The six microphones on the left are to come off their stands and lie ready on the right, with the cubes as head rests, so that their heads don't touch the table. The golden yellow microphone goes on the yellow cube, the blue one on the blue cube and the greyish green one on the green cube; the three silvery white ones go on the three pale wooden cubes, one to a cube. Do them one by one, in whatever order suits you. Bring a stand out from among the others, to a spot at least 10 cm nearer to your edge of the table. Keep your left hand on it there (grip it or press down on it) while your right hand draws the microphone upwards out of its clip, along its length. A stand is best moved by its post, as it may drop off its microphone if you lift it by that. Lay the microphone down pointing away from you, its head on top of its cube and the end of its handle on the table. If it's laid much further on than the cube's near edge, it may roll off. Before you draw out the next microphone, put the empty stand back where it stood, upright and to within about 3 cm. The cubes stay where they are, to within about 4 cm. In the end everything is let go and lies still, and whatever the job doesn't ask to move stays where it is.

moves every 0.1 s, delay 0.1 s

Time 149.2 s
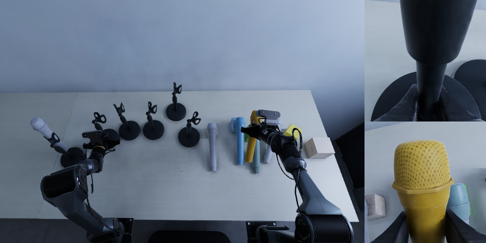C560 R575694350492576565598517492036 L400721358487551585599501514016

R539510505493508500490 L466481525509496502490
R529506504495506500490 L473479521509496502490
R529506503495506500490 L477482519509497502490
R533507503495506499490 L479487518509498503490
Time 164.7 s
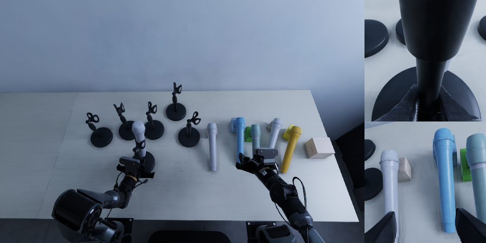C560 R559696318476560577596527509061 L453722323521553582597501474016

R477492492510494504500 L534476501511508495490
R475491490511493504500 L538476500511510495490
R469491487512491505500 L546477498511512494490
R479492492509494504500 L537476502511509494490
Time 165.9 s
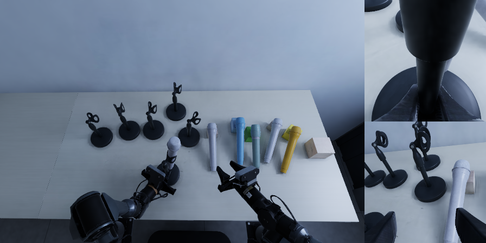C560 R534690306448530580585529545061 L483723310546553572584502445016

R479491488509493505500 L540479498509508491490
R473491483511491505500 L542484495508508492490
R473491481512490504500 L541484495508508491490
R474488481512491505500 L536488497507506490490
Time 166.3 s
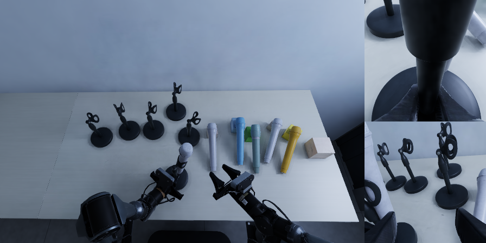C560 R526687301438519576578528556061 L492725305552554567578503438016

R476489481511492505500 L528492500506503489490
R479491484509493504500 L523492502506502489490
R484492487507495504500 L518492502505502490490
R487495490506496503500 L515491503505501491490
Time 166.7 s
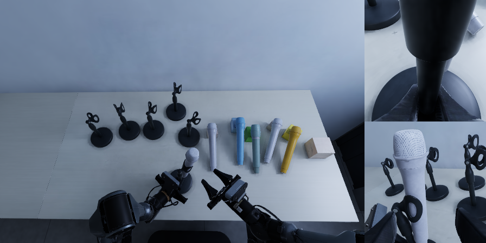C560 R519684296431509572572525565061 L494731304552555565578502437016

R488496490505496502500 L514490503505502492490
R492497494504498501500 L514488503506502492490
R495499496503498500500 L512491502505502493490
R498499499 L511493501504502494490
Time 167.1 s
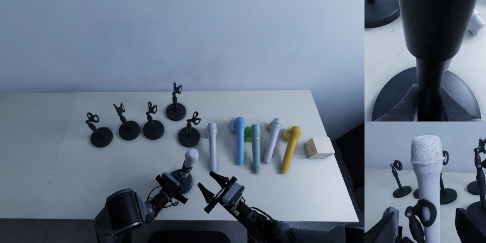C560 R516684293429506570569523569061 L495732304553553567578501437016

L509495500503502496490
L508498499502502497490
L507500498502502498490
L507502497501502498490
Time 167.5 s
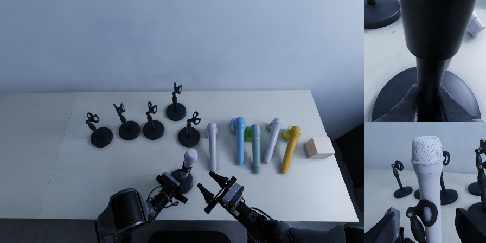C560 R516684293428506569569523569061 L495732304553551567578500438016

L507502497501503499490
L506502496500503499490
L506502496
L506502497
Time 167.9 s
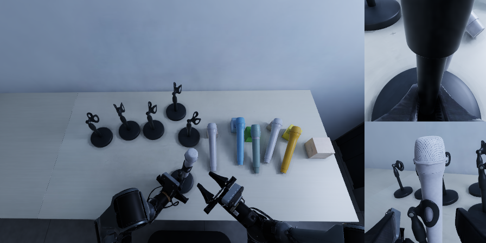C560 R516684293428505569569522569061 L495732305554550568578500438016

L505502497
L505502497
L506502497
L506502496
R495500507 L506502496
R491500513 L506502497
R484497520 L505502497
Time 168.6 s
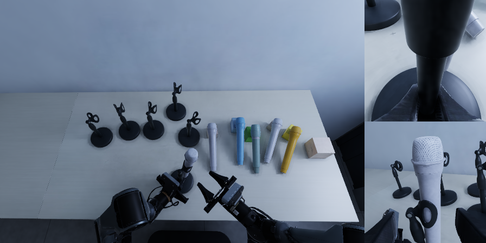C560 R516685295429505570570522569061 L495732305554550568578500438016

R478494524501500501500 L505502497
R474493527 L506502497
R473493528 L506502496
R474493526 L506502496
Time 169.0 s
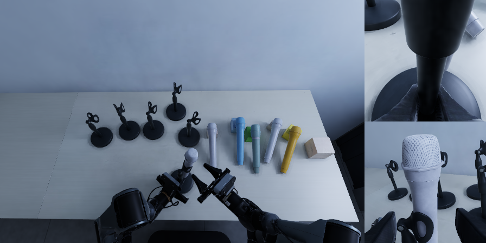C560 R509685304430507571570521568061 L495732305554550568578500438016

R475493524 L505502497
R480495519 L505502497
R484496515 L505502497
R490497509500499500460 L506502496
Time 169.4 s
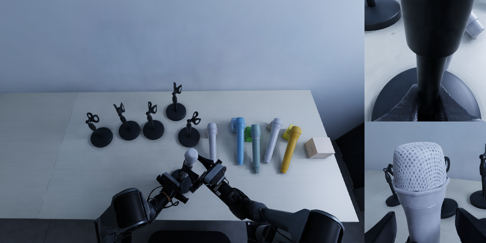C560 R503685311429506570570521569061 L495732305554550568578500438016

R494497505500500500460 L506502496
R496497502500500500460 L505502497
R498497503500501500464 L505502496
R498497503499501500464 L505502496
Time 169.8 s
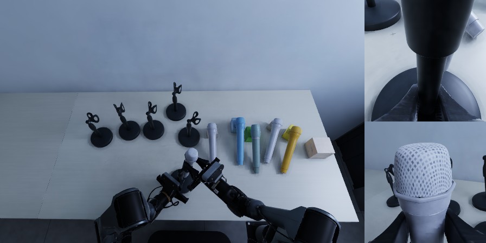C560 R502684311428505570569520570037 L496732305554550568578500438016

R498497503499501500464 L505502496
R499491503 L505502496
R500485504 L505502496
R501474505 L505502496
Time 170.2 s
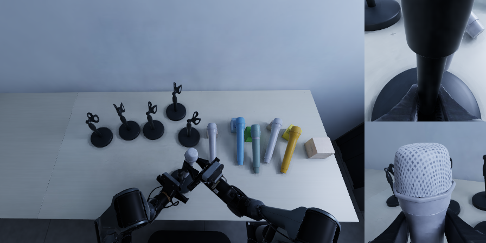C560 R502684311428507569569520569037 L496732305554550568578500438016

R503464506 L505502496
R505450508502501503490 L504502497
R506437509504501505490 L502502497
R505433510506502508490 L500503497
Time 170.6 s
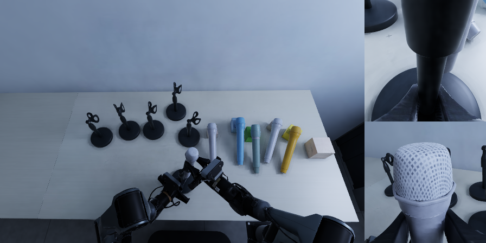C560 R503684311429520567570519569037 L498731305556549567578498437016

R506421511509502511490 L498504496
R505424511510503514490 L495506495499501503490
R504429511511503516490 L494507495499501503490
R504437508509502512490 L498502496
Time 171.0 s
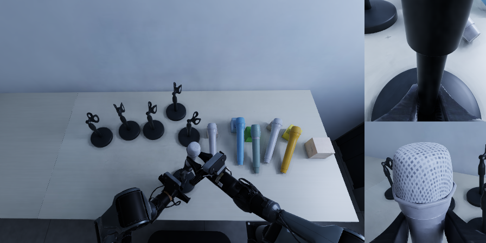C560 R505671314429515569570520568037 L498732305555549568578498438016

R504447506506501508490 L499502495
R505439506505501507490 L499502495
R506436505504500506490 L499502495
R506445504504500505490 L499502495
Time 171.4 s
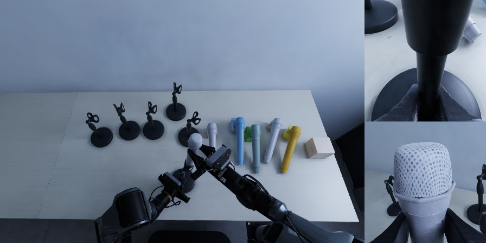C560 R506659316429511570570520568037 L498732305555549568578499437016

R515456503501503502490 L499502495
R525466503498506499490 L499502495
R536481505495508496490 L499502496
R541493506492509495490 L499501496
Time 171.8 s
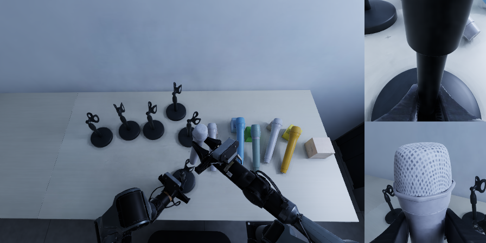C560 R512650318433514573574521564037 L498732305555549567577500437016

R538499505492508495490 L499501496
R538502504492508495490 L501493498500501499490
R539503504492508496490 L504485499502501497490
R540504505492508495490 L506477501503501495490
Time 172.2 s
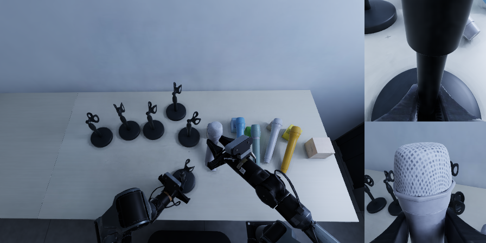C560 R526655320443528577582521553037 L498732304555550567577500436016

R527499502496505497490 L507478502503501494490
R526500501496504497490 L499472507504499494490
R531501502496505497490 L492464513506497494490
R537505504494506496490 L486457517508496494490
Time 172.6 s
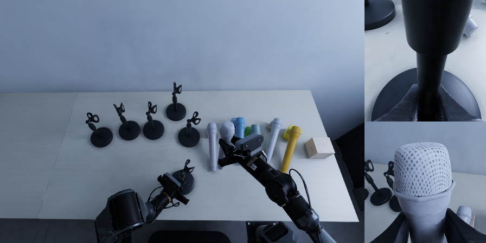C560 R537660322451538579587520544037 L495730304554553566577500436016

R525501501495504498490 L491462516508497493490
R524501501495503497490 L485467518507495493490
R528502502495504497490 L476471521507493494490
R535504504495505496490 L469471524507491494490
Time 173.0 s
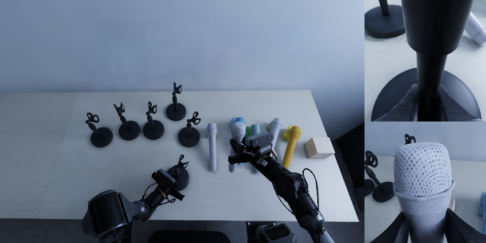C560 R548665323459548578591520536037 L488725308550552569581501441016

R524501502497503498490 L478473520507493494490
R523501502496502497490 L478474519507493493490
R527504504495503497490 L474474521508492494490
R533508505494504496490 L467473523508490494490
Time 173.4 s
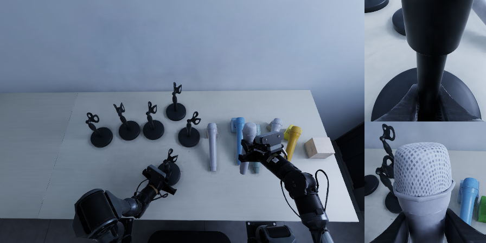C560 R558669324466555576594518528037 L478723313543552574586502448016

R523504504496502497490 L477475519508492494490
R523503503496501498490 L476475519508492494490
R527504504496502498490 L472475520509491495490
R533506505495503497490 L465475522509489495490
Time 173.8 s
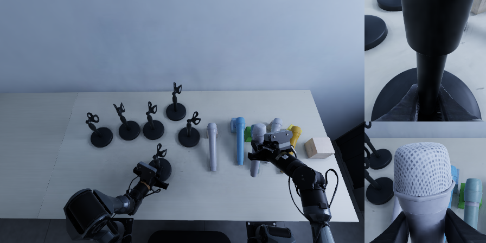C560 R569674324473563573596516522037 L467722317535552578590502457016

R522502504497501498490 L475476519509492495490
R523502504497501498490 L474476518509491495490
R527504505496501498490 L471476519509490496490
R533507505495502497490 L463475521509487496490
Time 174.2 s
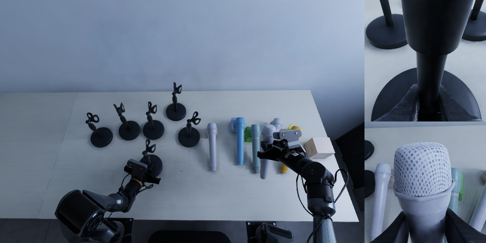C560 R579678325478569569598514516037 L456721321527552581595502468016

R523503504497500498490 L473477518509490496490
R524503504497500498490 L472477517510490496490
R528504504497500498490 L467477518510489497490
R534507505496501497490 L461476520510487497490
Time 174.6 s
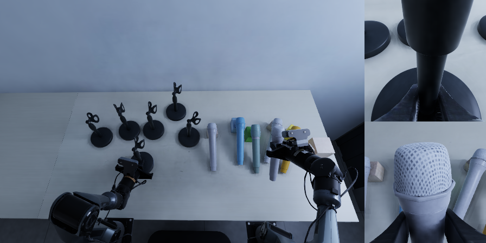C560 R590683326482574565598513512037 L445721324516552584598502480016

R524503504497500498490 L471476517510490497490
R525504503497500498490 L471475517511490497490
R529505503497501497490 L467475520511489498490
R535508503496501497490 L459474522512487499490
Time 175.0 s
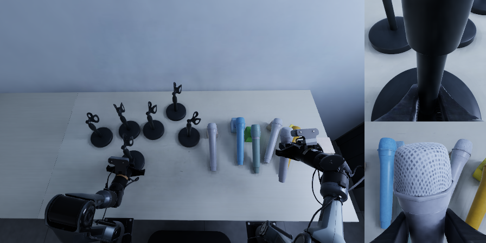C560 R600687326486578561599512508037 L434721326506553585600502492016

R525504503497500497490 L469474521512490499490
R526504502497500497490 L468475520511490499490
R529506502497500497490 L464476520511489499490
R536508503496501497490 L457477520510487500490
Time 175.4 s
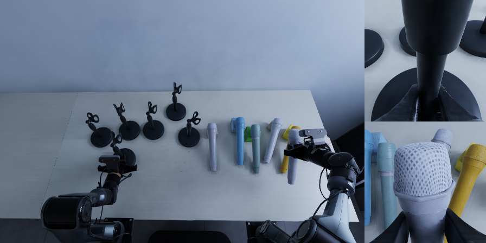C560 R611692326490581557599509504037 L423720329495552585600502504016

R526504503497500498490 L467478519510490500490
R526504502497500498490 L466478518510491501490
R529506502497500498490 L462478518511490501490
R535509502496500497490 L454478518511489501490
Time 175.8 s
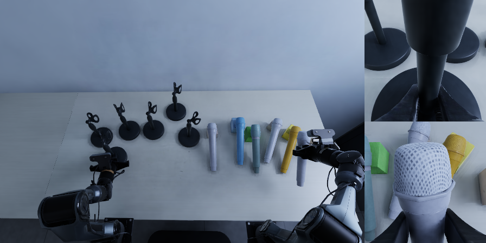C560 R621696326493585553600508501037 L412720331485552584599503516016

R526505502498500498490 L464477517511491501490
R527505502498500497490 L464476517511491502490
R531505502498500497490 L460477516510491503490
R538508503497501497490 L452478516510490503490
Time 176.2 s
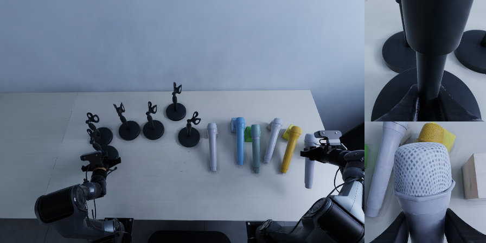C560 R631701325495587548600506499037 L401721333476552582596502526016

R528504502498500497490 L462478515510492503490
R528505502498500497490 L464477514510493503490
R531506502497500497490 L462477513510492503490
R539508503497501497490 L456477513510491504490
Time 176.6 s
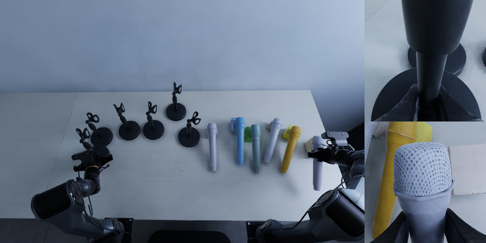C560 R642706325498590544600504496037 L390721334469552580594502535016

R528504502498500497490 L465476513511493504490
R526504501498500498490 L463476512510493504490
R527505501498500497490 L457476512510492504490
R528505502498501497490 L456476512510492504490
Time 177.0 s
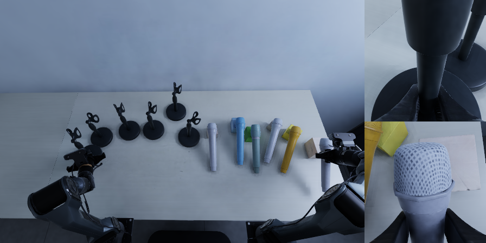C560 R652711324501592540600501494037 L380722334463552577590502543016

R523503501 L453476511510492505490
R520500502499500498490 L451477510510492505490
R518498502499500498490 L449477509510492506490
R511495502 L448481509510492506490
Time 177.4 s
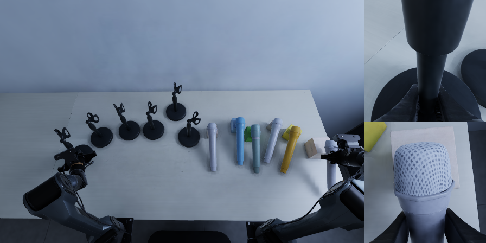C560 R659715323504593537600499493037 L367724335456552573586502551016

R504494502 L449483509510492506490
R500492502 L459482509509494506490
R499491503 L472486508508496505490
R499491503 L481491508508498505490
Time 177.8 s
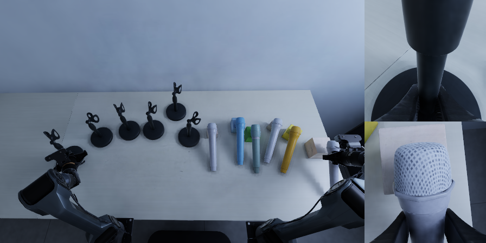C560 R660716323504593536600498494037 L356728335451552570582502557016

R499491503 L486488509508499505490
R499491503 L488486509508499505490
R499491502 L488483509508499506490
R499493502 L490487507506499505490
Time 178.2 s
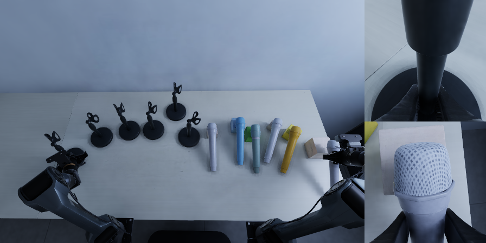C560 R661715323504593536600498494037 L356732334451554569582501557016

R499494502 L491487507506499504490
R499494502 L492489506505499503490
R499493502 L492492504504499503490
R499493502 L493495503503499502490
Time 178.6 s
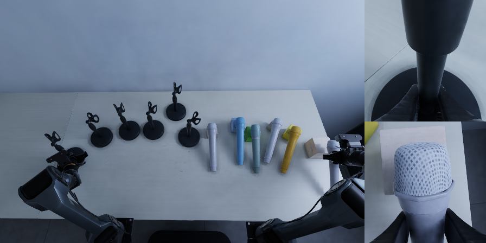C560 R660715323504593536600498494037 L356732335451552570582501557016

R499494502 L494497503503499502490
R499494502 L495500501
R499493502 L495500501501499501490
R499493502 L496499500
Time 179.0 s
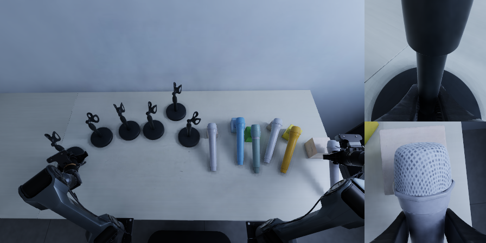C560 R660715323504593536600498494037 L355732336451551571582500557016

R499493502 L496499500
R499494502 L496499500
R499494502 L496499499
R499494502 L495499499
R499494502 L495499499
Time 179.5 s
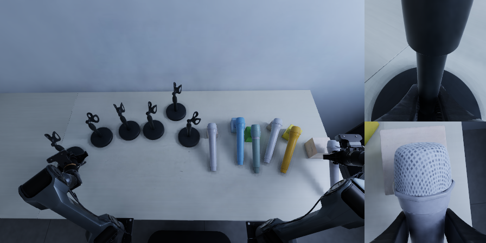C560 R660715323504593536600498494037 L355732336451551571582500557016

R499494502 L496499500
R500494502 L496499500
R500495502 L496499500
R500495502 L495499499
R499496501 L495499499
R499496501 L495499499
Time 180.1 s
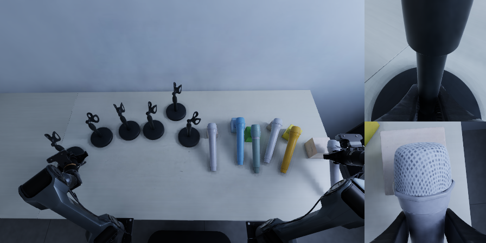C560 R660714323504593536600498494037 L355732336451551571582500557016

R499496501 L496499500
R499496501 L496499500
R499496501 L496499500
R499497501 L496499499
R500497501 L495499499
R500497501 L496499500
R500497501 L496499500
R500498501 L497499499
R500498501 L497499499
R500497501 L497499499
R500497501 L497499499
R500498501 L497499499
R500498501 L497499499
R498503500502500501490 L497499499500499500518
R495508498 L497499499500499500518
R494515496 L497498499501499500530
R495519496502500500490 L496495500502499501517
R498517497 L503490493503499502509
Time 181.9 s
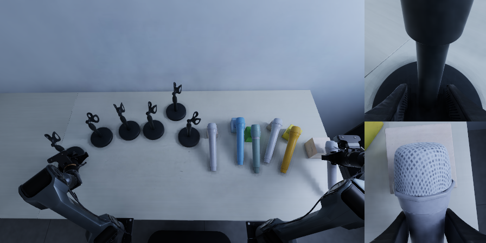C560 R658717323502593538600500494037 L356734335451553569582501557047

R500514499 L510486485503499502500
R501509499 L518480476503499502500
R501507499 L521473472504499502500
R501506499 L514475481505500503500
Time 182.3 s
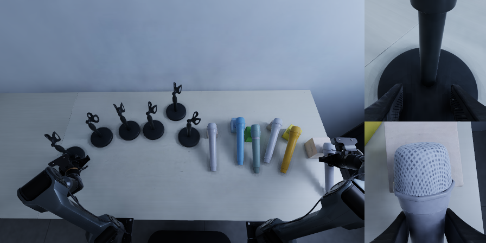C560 R658719323503592539600500494037 L361732327451555568582501558048

R501505499500500500514 L512476486505500503500
R500505499500500500508 L513476489504501503500
R501505499500500500514 L510479493504501503500
R500505499500500501507 L505485497504501502500
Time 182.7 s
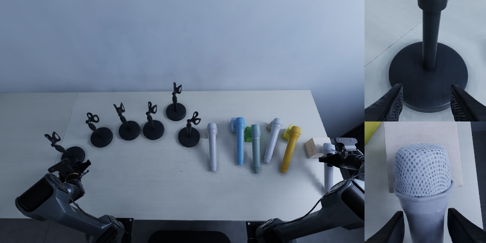C560 R658719323503592539600500494047 L364727322450553569582501558048

R500505499500500500505 L501489500503500502500
R500505499 L500490501503500502500
R500505499 L500490501503500502500
R500506499 L500491501503500502500
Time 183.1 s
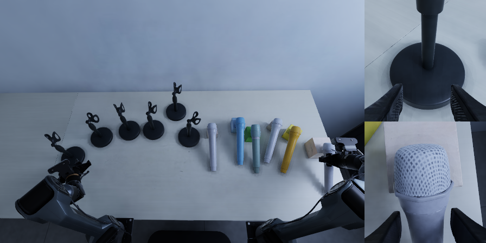C560 R658719323503592539600500494052 L365727322451553569582501558048

R500500496 L501491501503500502500
R500494493 L501491501503500502500
R499483489 L500491501503500501500
R497474485 L499490501504500502500
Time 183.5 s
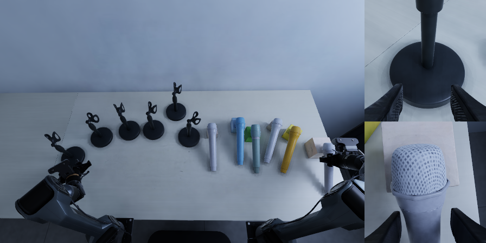C560 R659717322504591540600498493052 L365727322451553569582502557048

R496467481 L499490501504500502500
R498464481 L500490502504500502500
R499471484 L500490502504500502500
R499475486 L500490502504500502500
